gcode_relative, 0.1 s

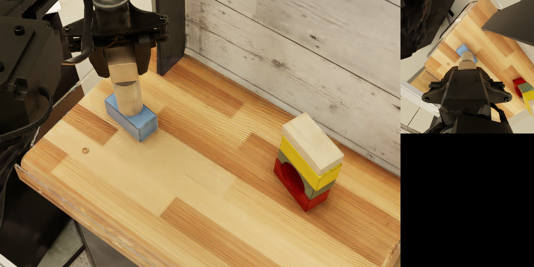R 289 150 119, 0 -1 -100, 70 -71 1, 28. Camera 11 -152 616, 43 32 -84, 59 -81 0

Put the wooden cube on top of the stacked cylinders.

G91 G1 X-0.4 Y1.6 Z-4.0 A0.6 B-0.2 C0.2 S17.6
